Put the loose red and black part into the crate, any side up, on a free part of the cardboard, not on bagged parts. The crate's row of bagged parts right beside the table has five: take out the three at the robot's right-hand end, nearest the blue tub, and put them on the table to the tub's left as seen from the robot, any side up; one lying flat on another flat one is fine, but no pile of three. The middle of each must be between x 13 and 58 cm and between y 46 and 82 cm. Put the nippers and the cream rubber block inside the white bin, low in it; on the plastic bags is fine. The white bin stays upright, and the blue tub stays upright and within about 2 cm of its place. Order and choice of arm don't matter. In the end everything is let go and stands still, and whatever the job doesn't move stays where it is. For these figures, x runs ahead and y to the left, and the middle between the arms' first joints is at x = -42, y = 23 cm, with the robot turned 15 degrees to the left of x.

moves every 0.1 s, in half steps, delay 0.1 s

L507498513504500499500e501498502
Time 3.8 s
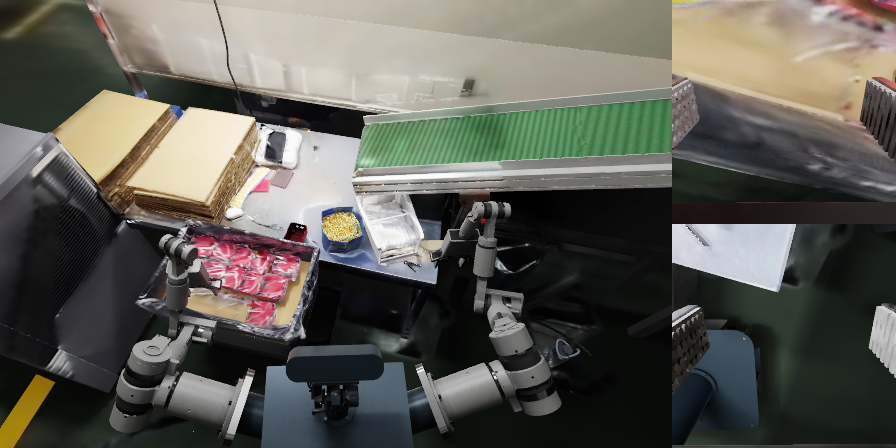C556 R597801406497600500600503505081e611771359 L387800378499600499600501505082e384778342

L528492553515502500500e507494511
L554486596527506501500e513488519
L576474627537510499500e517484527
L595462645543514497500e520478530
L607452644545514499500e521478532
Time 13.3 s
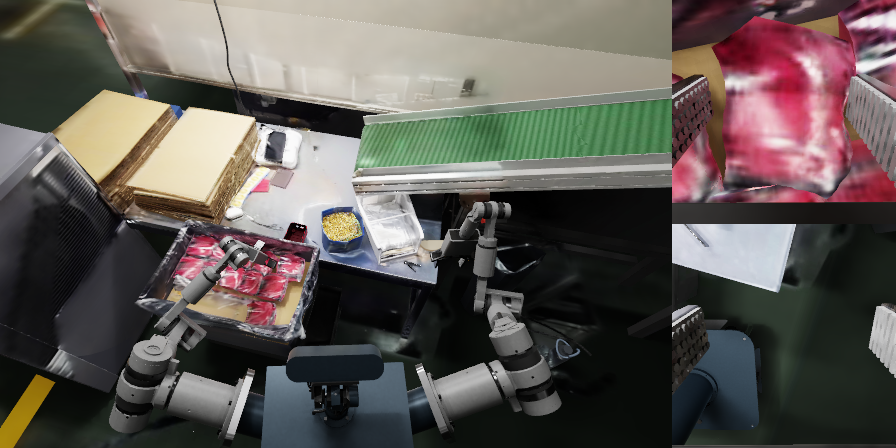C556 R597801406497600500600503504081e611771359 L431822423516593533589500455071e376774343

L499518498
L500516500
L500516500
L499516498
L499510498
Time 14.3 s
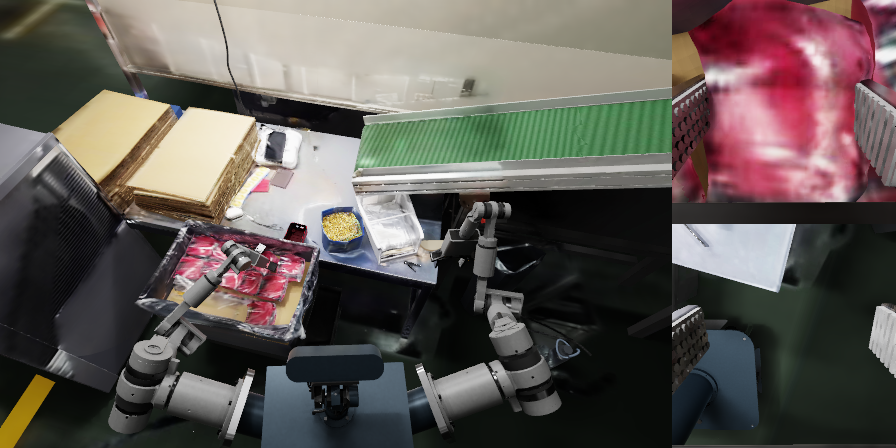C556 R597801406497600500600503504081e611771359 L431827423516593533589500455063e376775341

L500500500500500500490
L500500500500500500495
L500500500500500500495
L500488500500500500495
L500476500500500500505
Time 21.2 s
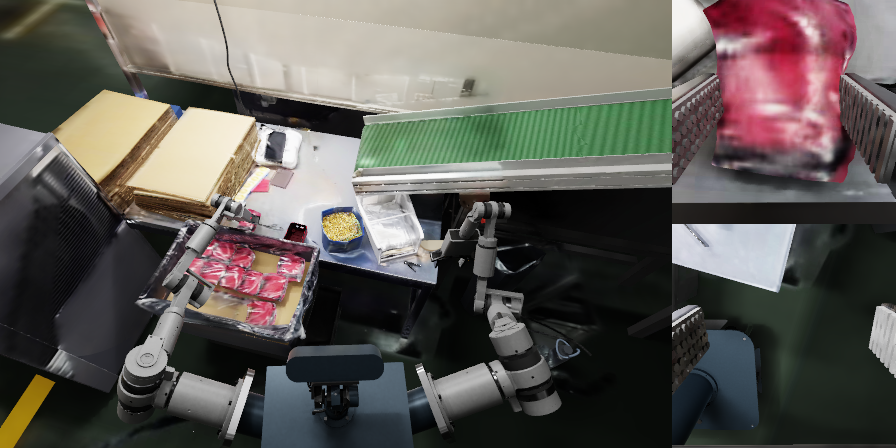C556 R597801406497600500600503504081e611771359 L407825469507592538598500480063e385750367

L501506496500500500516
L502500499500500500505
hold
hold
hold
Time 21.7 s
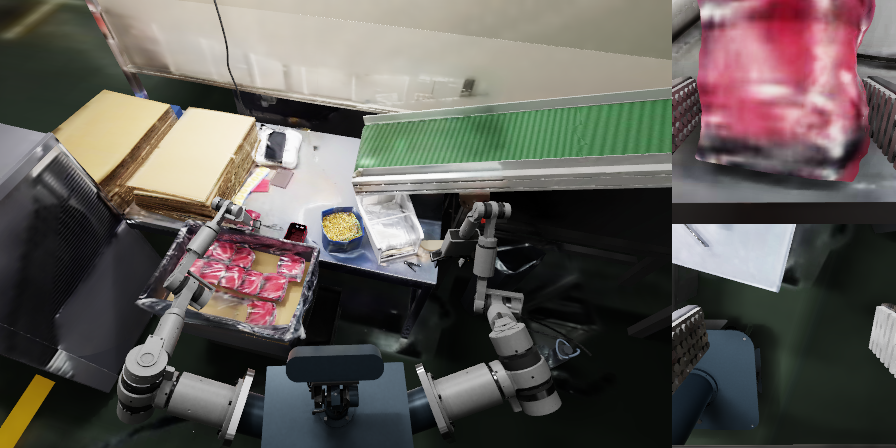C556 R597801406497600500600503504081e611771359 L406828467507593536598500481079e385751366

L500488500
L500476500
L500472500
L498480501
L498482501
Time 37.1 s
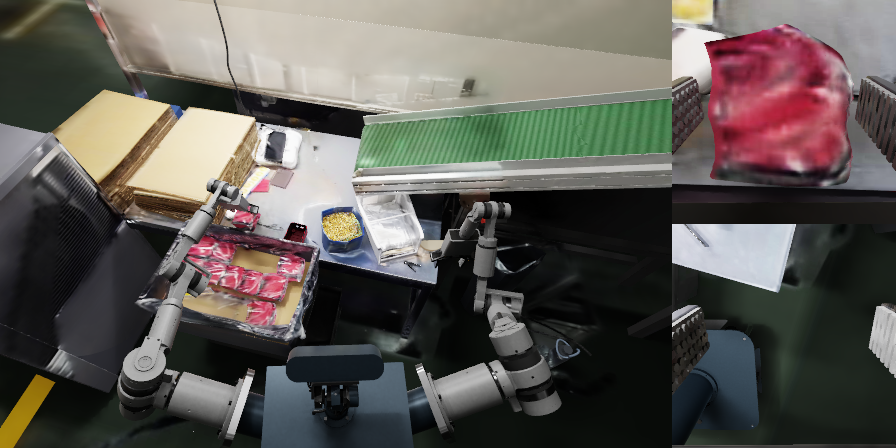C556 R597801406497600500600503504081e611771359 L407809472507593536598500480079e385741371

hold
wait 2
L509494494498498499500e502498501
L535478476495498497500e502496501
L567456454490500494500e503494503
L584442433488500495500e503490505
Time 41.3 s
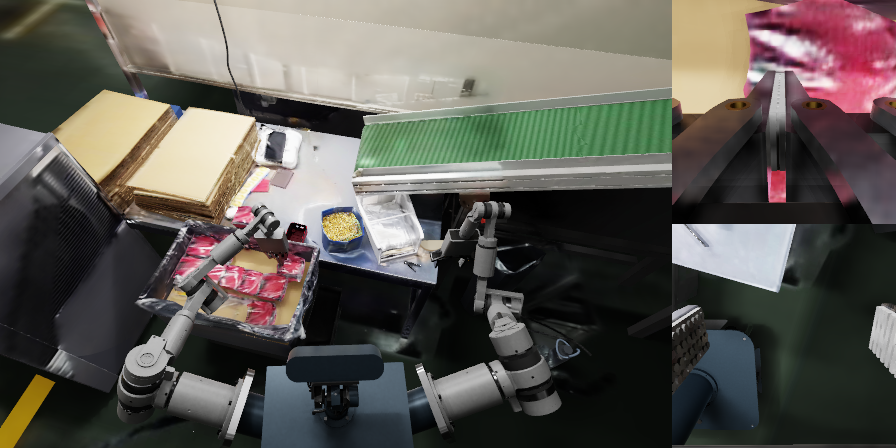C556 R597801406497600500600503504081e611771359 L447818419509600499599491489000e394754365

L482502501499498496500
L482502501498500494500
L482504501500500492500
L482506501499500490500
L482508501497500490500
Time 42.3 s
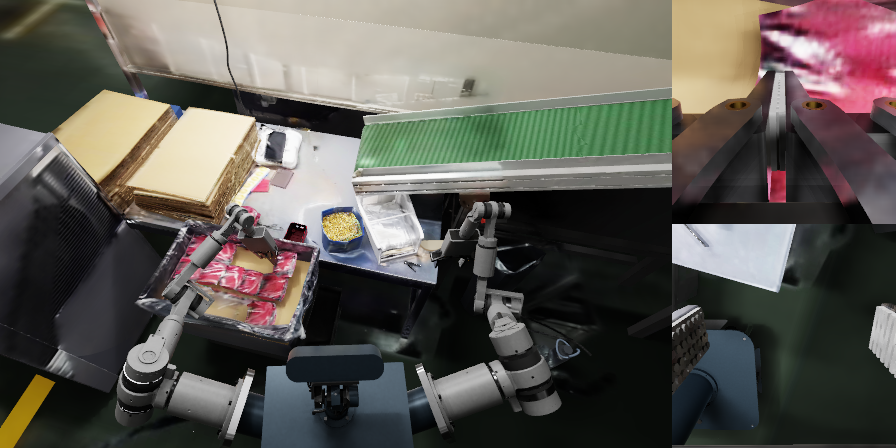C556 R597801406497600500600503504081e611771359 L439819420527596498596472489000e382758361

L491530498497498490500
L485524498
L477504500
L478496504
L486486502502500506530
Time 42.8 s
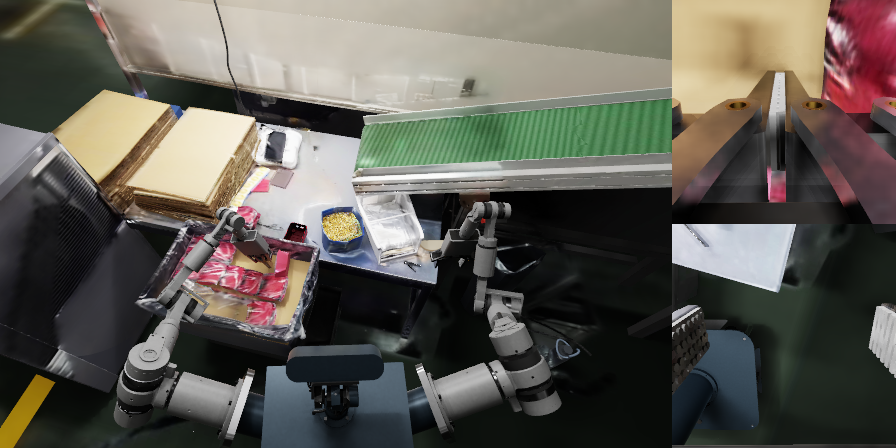C556 R597801406497600500600503504081e611771359 L434824420531595496595469491000e379759359

L492476500503500510530
L497472503503500510526
L494472502501500510507
L494472502501500510500
L495472503501500510500
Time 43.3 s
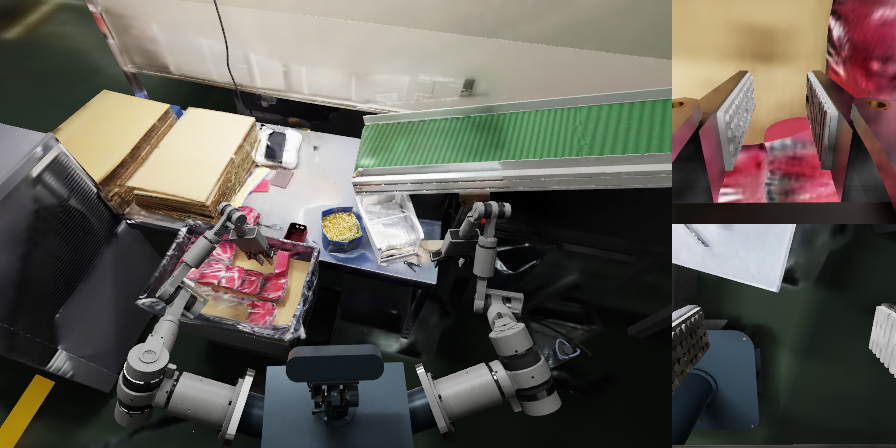C556 R597801406497600500600503504081e611771359 L432818419522598497597478491029e380756361

L495472503503500510500
L501472502503500510539
L504472499501500510539
L506472500501502510529
L509472502502502508510
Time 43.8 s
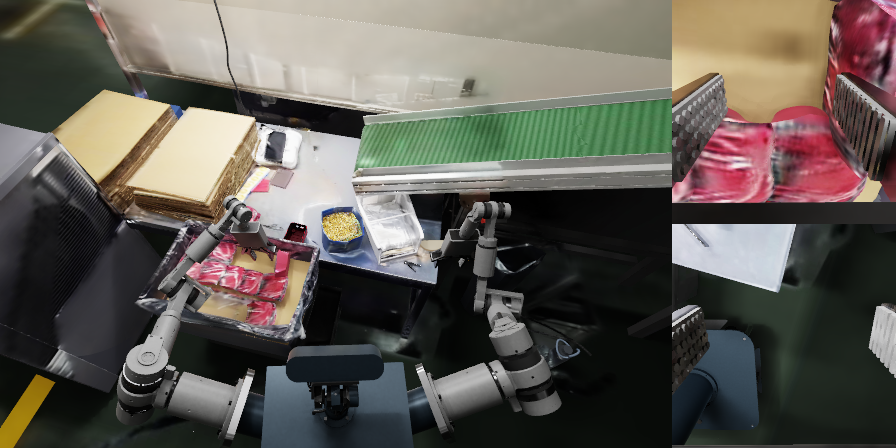C556 R597801406497600500600503504081e611771359 L431811420512599497599488491067e382752365

L509470502502500508500
L506470500500500508500
L506472500500500508500
L506482500502500506500
L504494501
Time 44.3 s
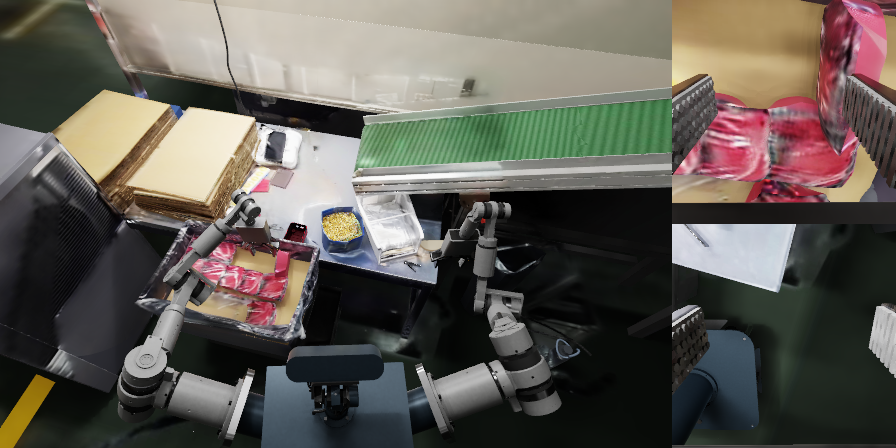C556 R597801406497600500600503504081e611771359 L433803420505600499599494491067e386748368

hold
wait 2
L502502501505500503500e499506496
L510508508518498508500e501520489
L527510509531498508500e503538479
L545506505539500506500e505548470
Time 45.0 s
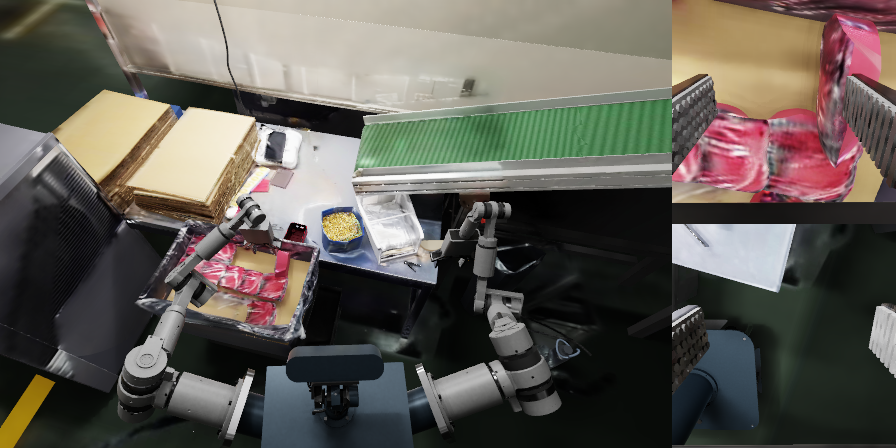C556 R597801406497600500600503504081e611771359 L435804422500599512600501492067e387751366

L555494498541502500500e506548467
L557488489534502495500e505542470
L540490488521502494500e503526481
L519496493507500496500e500512492
hold
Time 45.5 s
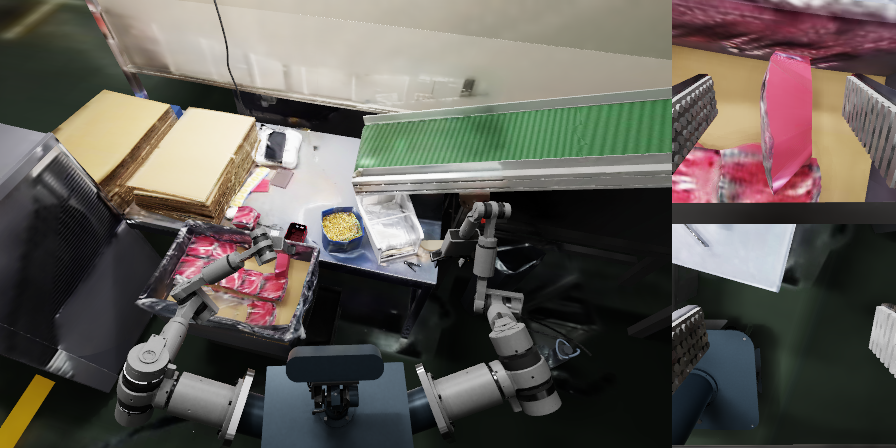C556 R597801406497600500600503504081e611771359 L447802421503593537600501492067e388760361

hold
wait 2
L502510499
L504520501
L505524503
L505524503
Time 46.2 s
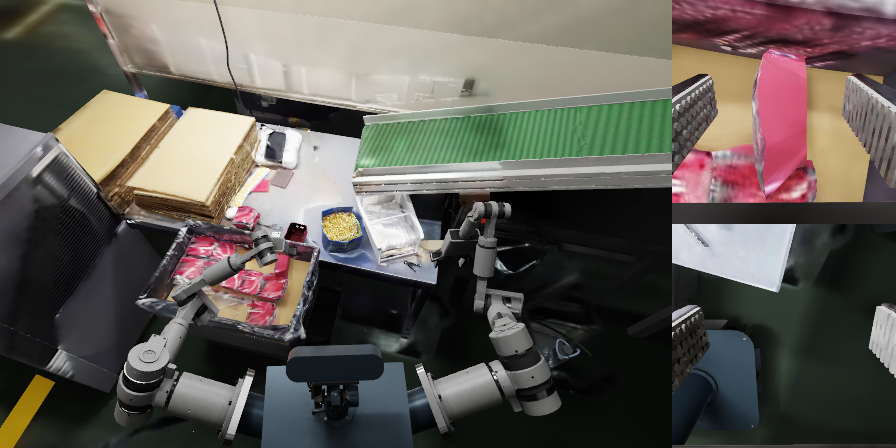C556 R597801406497600500600503504081e611771359 L448805422503593537600500492067e388761360

L502526499
L499528498
L499518498
L500514500
L500518500
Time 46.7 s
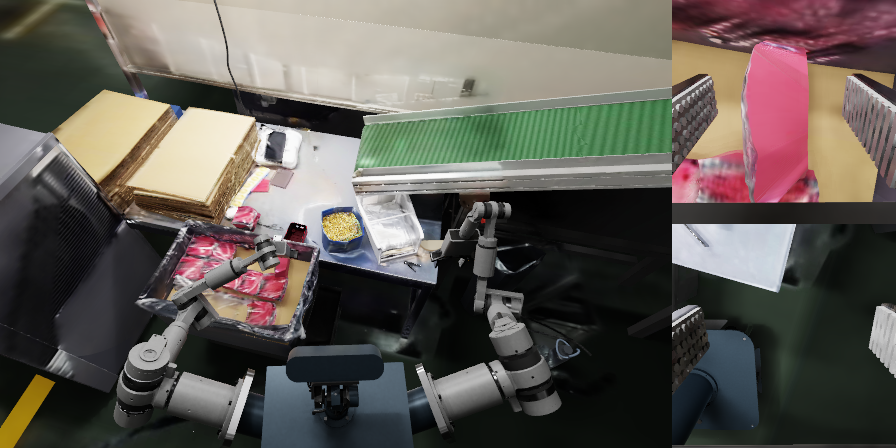C556 R597801406497600500600503504081e611771359 L448810422503593537600500492067e388763358

L498518499
L499516498
L500516500
L500516500
L500512500
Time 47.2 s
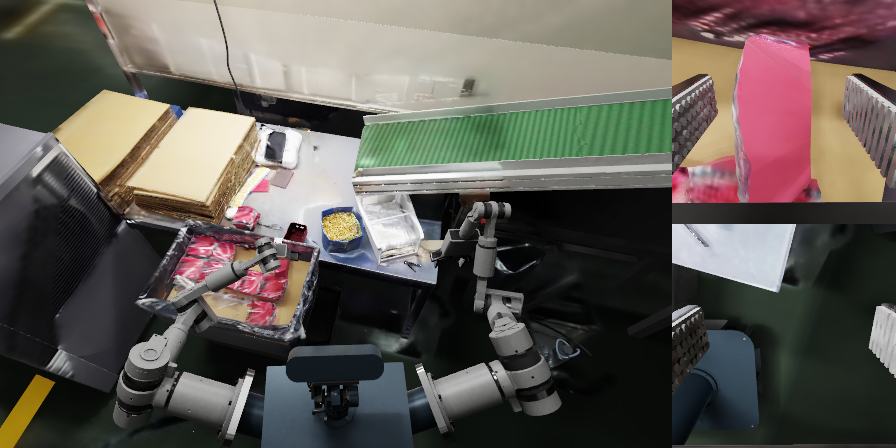C556 R597801406497600500600503504081e611771359 L448815422503593537600500492067e388764357

L500506500500502500495
L499502498500502500495
L499500498500500500495
L500500500500500500490
L500500500500500500490
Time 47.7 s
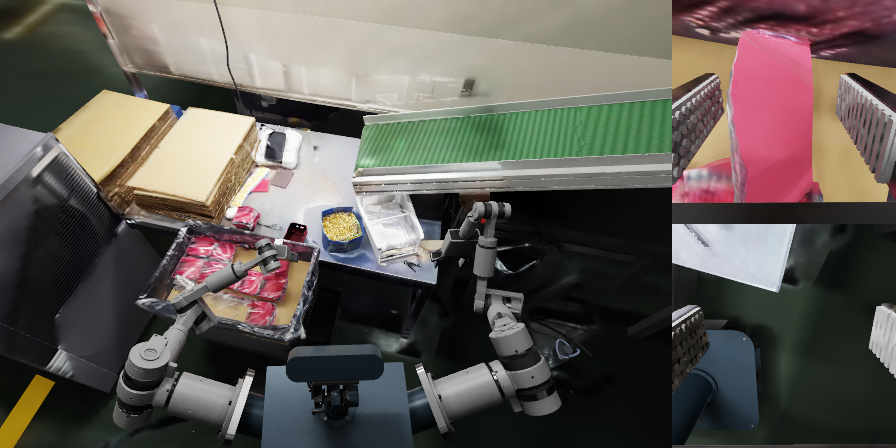C556 R597801406497600500600503504081e611771359 L448816422503593537600500492059e388765356

L500500500501500502490
L500500500501500502490
L500500500500500500490
L500500500500500500490
L500500500500500500490
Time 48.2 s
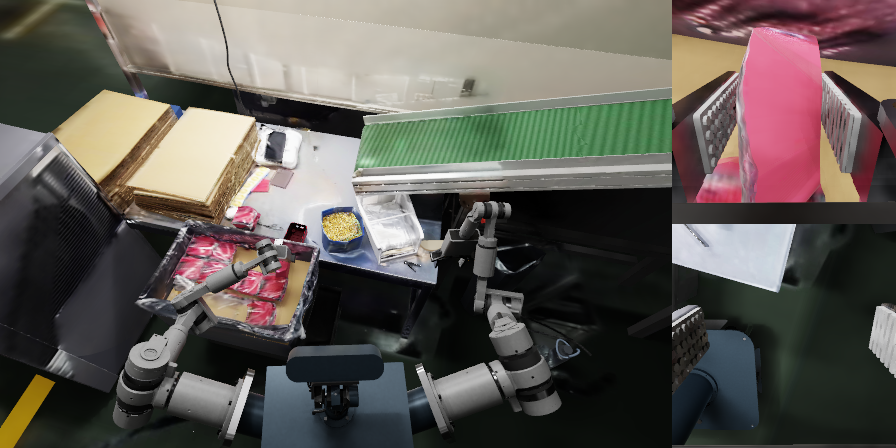C556 R597801406497600500600503504081e611771359 L448816422502593537600501492042e388765356

L500500500500500500495
L498500501500500500495
L500488500500500500495
L500476500500500500505
L501470502
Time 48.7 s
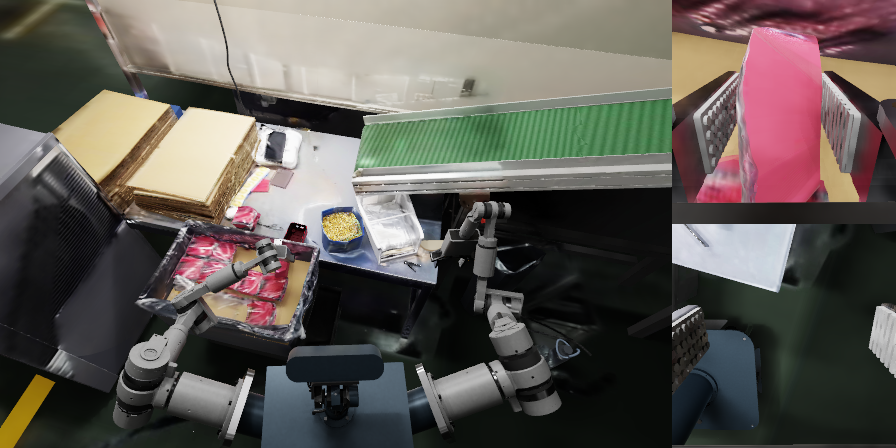C556 R597801406497600500600503504081e611771359 L448814421502593536600501492041e388764357

L501472502
L501482502
L501494502
hold
hold
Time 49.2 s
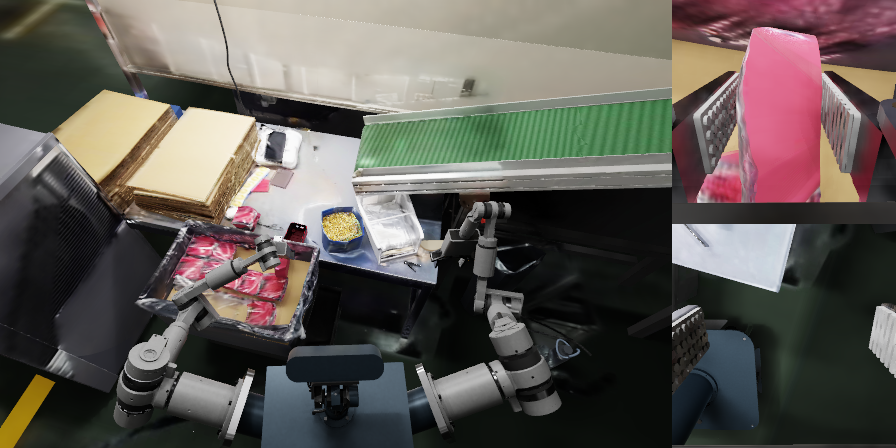C556 R597801406497600500600503504081e611771359 L448810421502593536600501492041e388760360

hold
L498468499e497484513
L493398496499502498500e494448539
L487348491501504498500e492420556
L488370493504504499500e495430545
L496438499e499466521
L501486502
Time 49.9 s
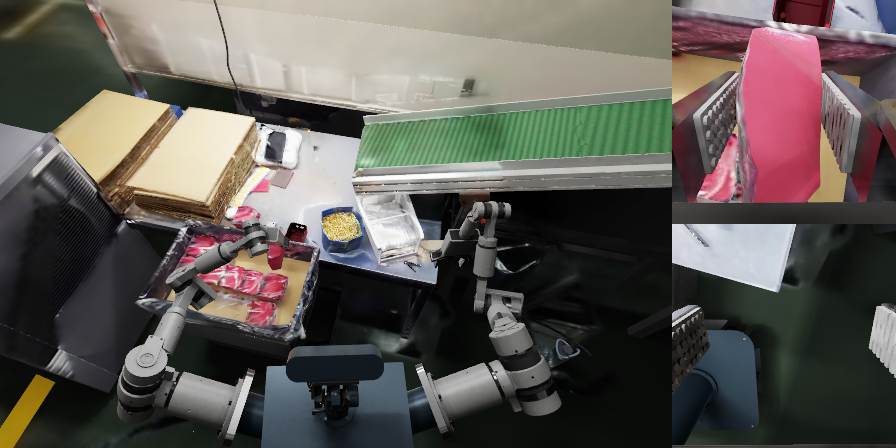C556 R597801406497600500600503504081e611771359 L446785420504593537599500489041e387750367

hold
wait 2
L500500508e501496502
L499502529498504501500e502488508
L495504559497506503500e501478512
L489504584497506503500e503468518
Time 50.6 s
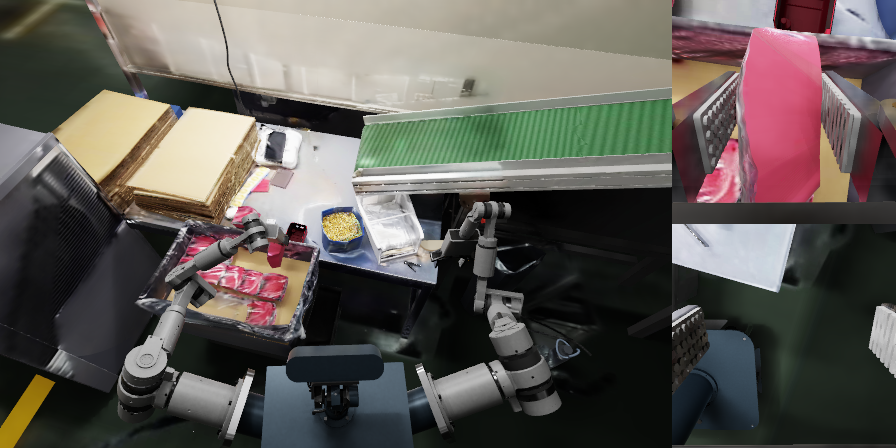C556 R597801406497600500600503504081e611771359 L445786426504594535599501487041e387747369

L480500598498506501500e501464518
L469498605500506500500e500462516
L463496603502504499500e500462516
L460494591503502497500e500466515
L465492571e501472510
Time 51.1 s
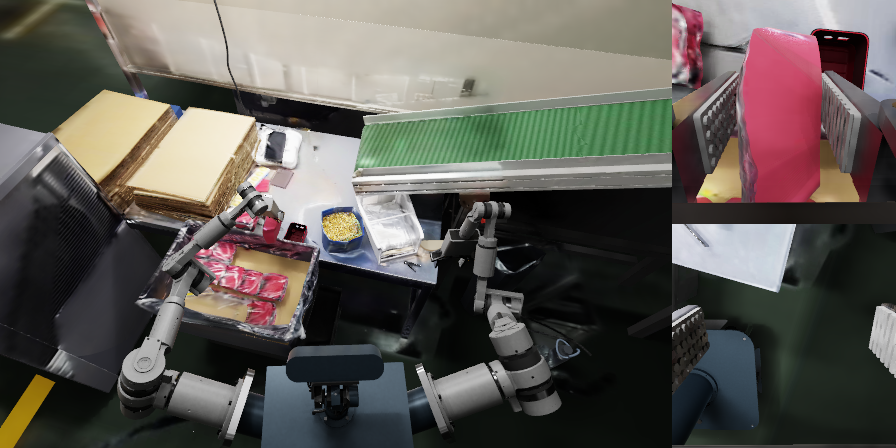C556 R597801406497600500600503504081e611771359 L438786452507593535598500481041e388738373

L476494543502502499500e502482508
L492496517e501492504
hold
hold
hold
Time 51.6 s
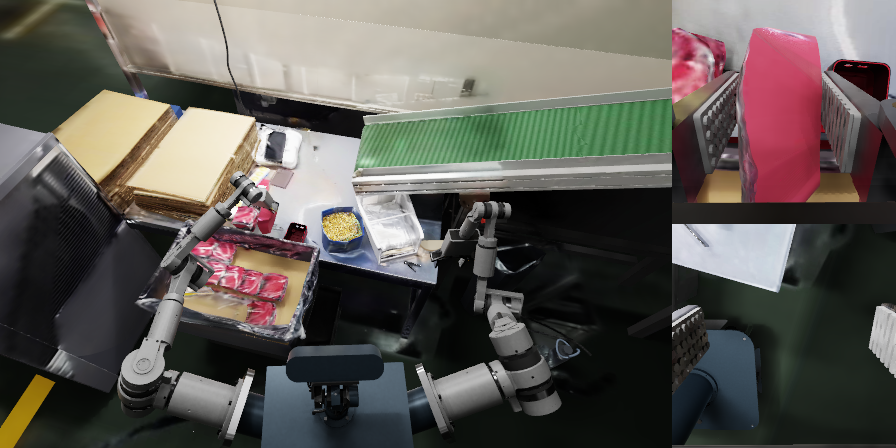C556 R597801406497600500600503504081e611771359 L434785457507593536598500481041e388738373

hold
L501534510e507516496
L500614525e520552482
L495676522e529578470
L491654504e524566471
L495572495e513528486
L499516498
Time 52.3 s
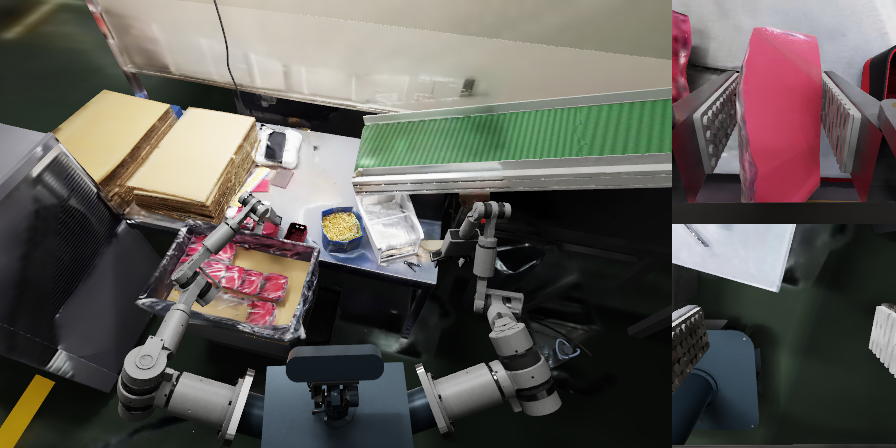C556 R597801406497600500600503504081e611771359 L433815461507593536598500481041e392748369

hold
hold
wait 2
L502508499
L502516499
L500514500
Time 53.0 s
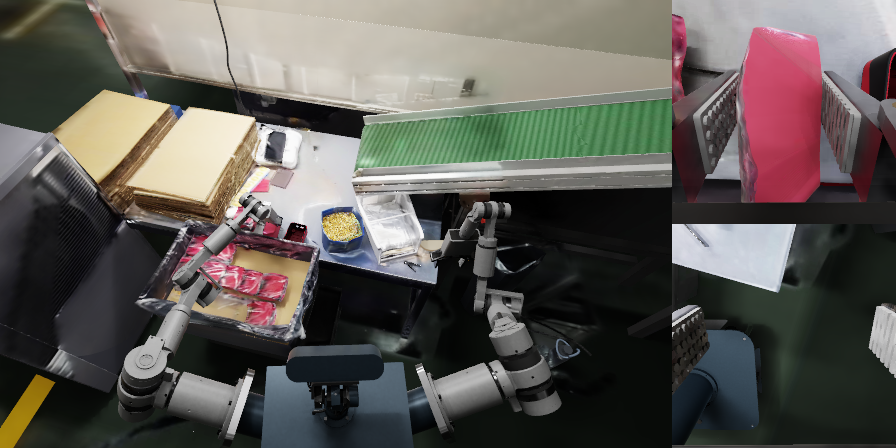C556 R597801406497600500600503504081e611771359 L434814462508593537598500480041e392749369

L499512498
L499506498500500500517
L498502501500500500517
L500500500500500500514
hold
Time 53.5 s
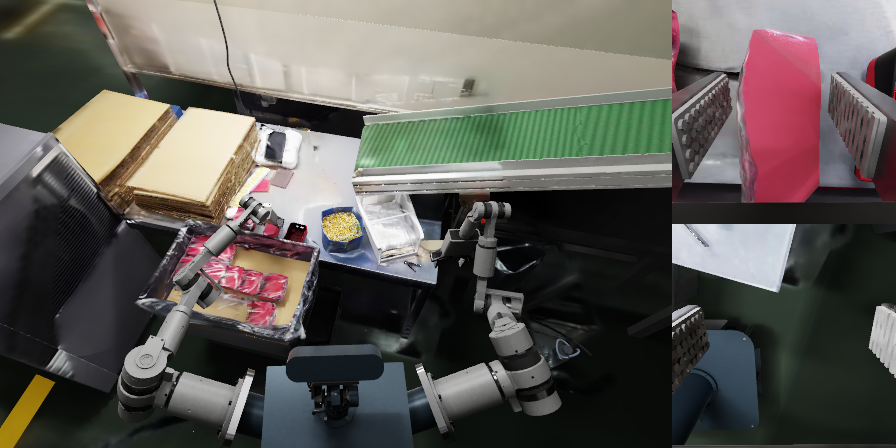C556 R597801406497600500600503504081e611771359 L434816462508593536598500480055e392749368

hold
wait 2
L500490500
L498476501
L498472501
L501470502
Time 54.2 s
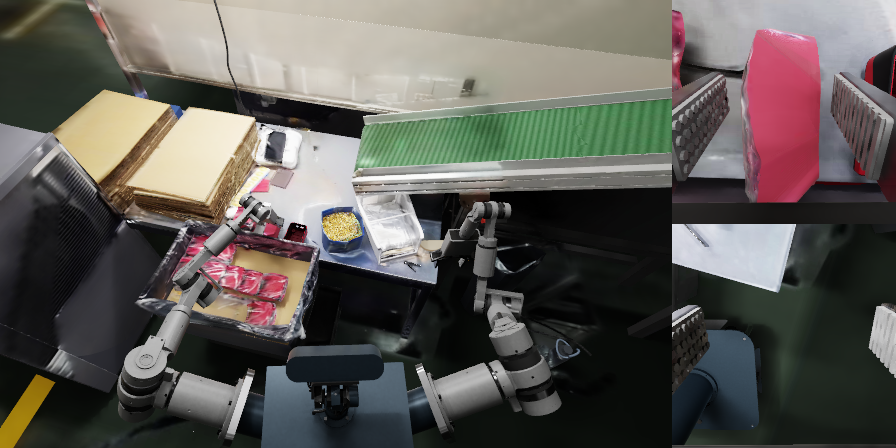C556 R597801406497600500600503504081e611771359 L433813461507593536598500480057e392748369

L501484502
L501484502
L500476500
L500470500
L500470500
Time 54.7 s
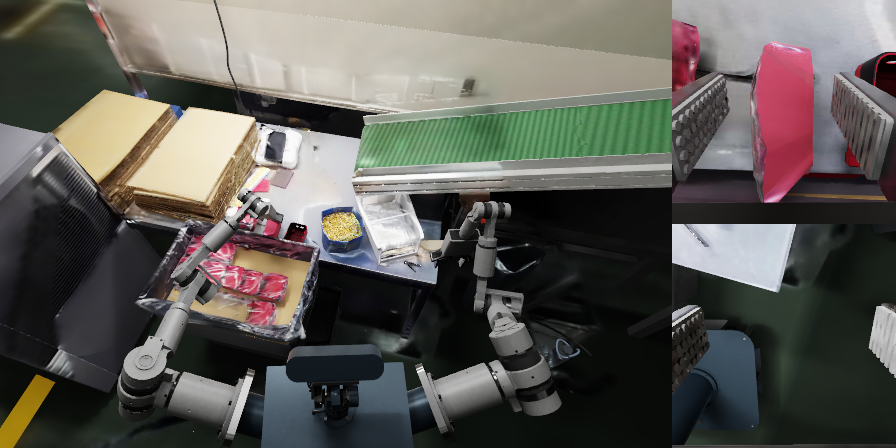C556 R597801406497600500600503504081e611771359 L433808461507593536598500480057e392746370

L501482502
L501494502
hold
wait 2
L542498487498502501500e522496505
L618494459496508501500e558488510
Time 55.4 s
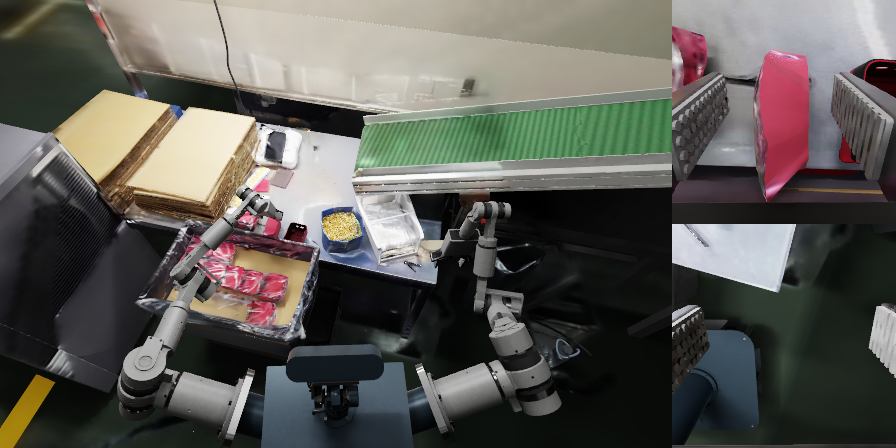C556 R597801406497600500600503504081e611771359 L435805461506593535598501481057e393744371

L634490453496512501500e564486508
L570494476498508501500e534492504
L515498494
hold
hold
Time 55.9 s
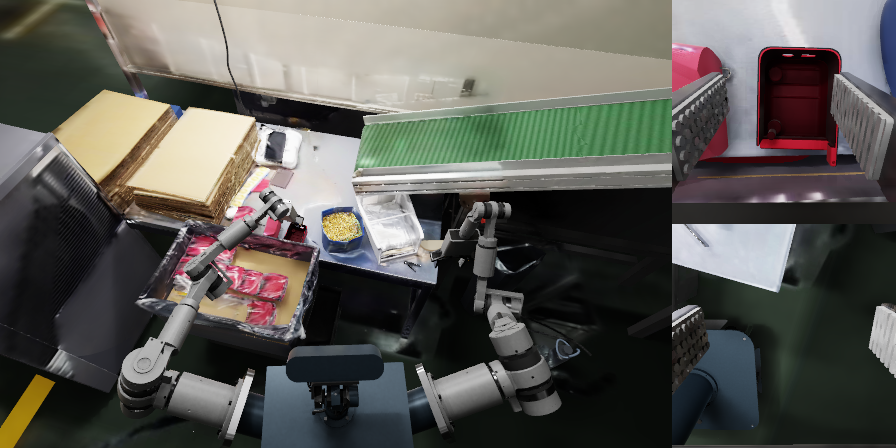C556 R597801406497600500600503504081e611771359 L454803455509594534597500475057e403743372

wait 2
L527524493500502500500e518504497
L574564481498506501500e550512493
L582572475497508503500e558512491
L544536485e532504496
L509508496
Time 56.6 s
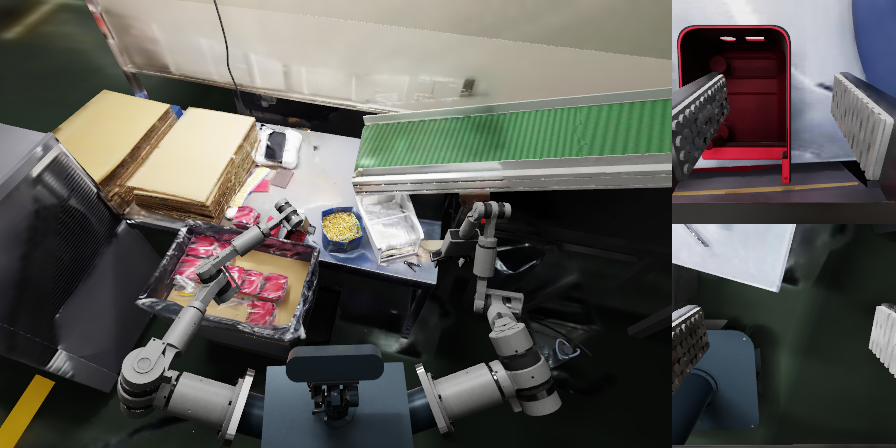C556 R597801406497600500600503504081e611771359 L466814451509594532596500471057e409744371

hold
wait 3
L501504502500500500495
L501506504500498500495
L501510504500498500495
L503510503500500500490
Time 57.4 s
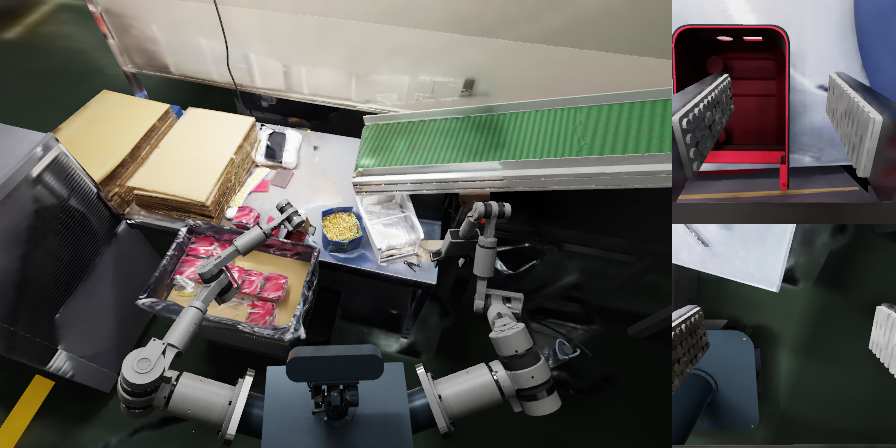C556 R597801406497600500600503504081e611771359 L465815452509594532596500473051e410744371

L501516502500500500490
L500522500500500500490
L501514498500500500491
L499514498500500500495
L500518500500500500495
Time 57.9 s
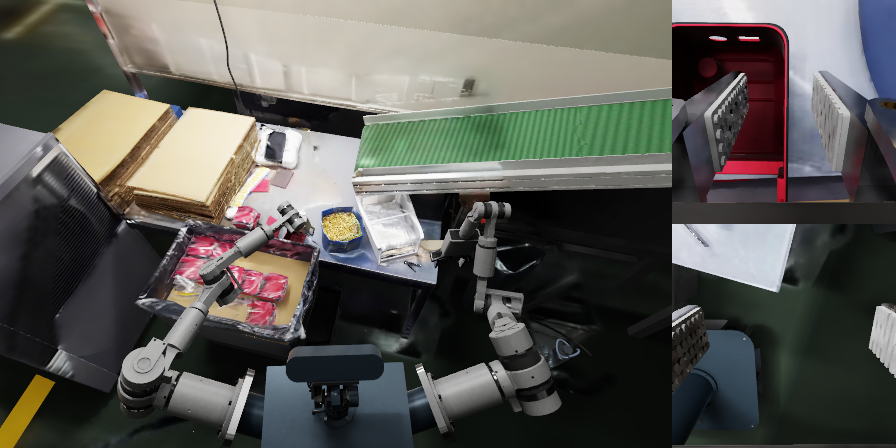C556 R597801406497600500600503504081e611771359 L466818453509594533596500473030e411745370

L501516498
L499514498
L500514500e496496501
L500514500e497496503
L498508501
